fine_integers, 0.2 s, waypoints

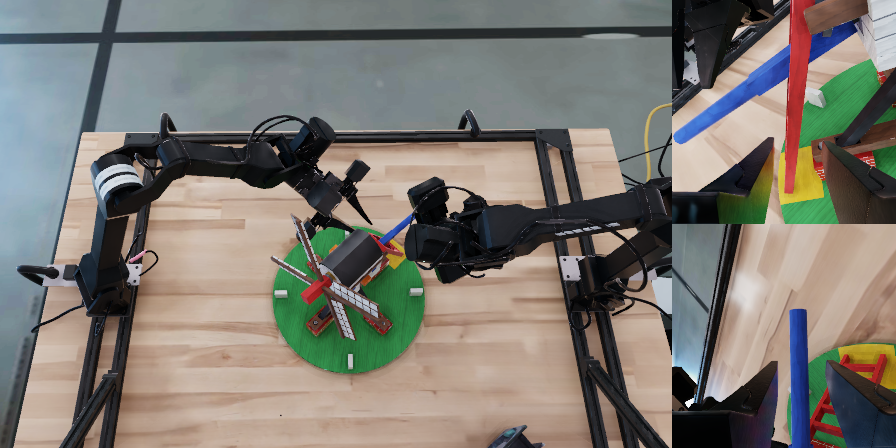R 107 -132 143, 63 28 -73, -64 -36 -68, 25. L 112 -22 115, -52 -76 -39, -64 65 -40, 25. Camera -297 26 1022, 41 0 -91, -1 -100 -1
10669,-13182,14274,-21113,12731,-5577,2525,11164,-2220,11467,5352,-20273,9028,2481

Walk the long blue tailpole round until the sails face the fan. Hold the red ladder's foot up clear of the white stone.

11125,-12949,13633,-21172,12691,-5615,2598,10884,-2887,11208,5314,-20272,9059,2328
